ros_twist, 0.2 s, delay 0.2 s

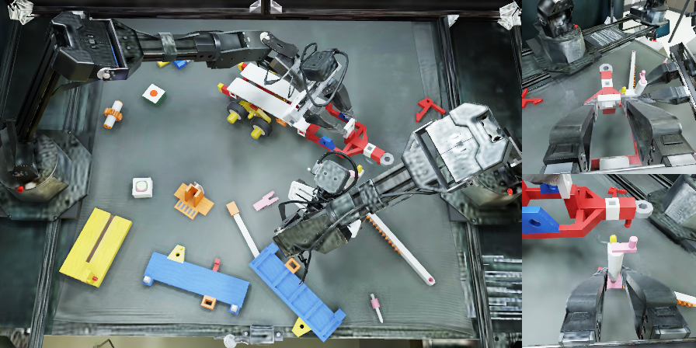R -36 -170 70, 65 -59 -48, -58 -79 19, 14. L 65 -158 144, -56 -75 -34, -81 59 3, 28. Camera -362 5 993, 35 0 -93, 1 -100 0

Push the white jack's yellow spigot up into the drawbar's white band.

right_twist: {linear: {x: 0.010, y: -0.005, z: -0.001}, angular: {x: 0.03, y: 0.00, z: -0.01}}
right_gripper: {position: 0.000}
left_twist: {linear: {x: 0.000, y: 0.000, z: 0.000}, angular: {x: 0.00, y: 0.00, z: 0.00}}
left_gripper: {position: 0.000}
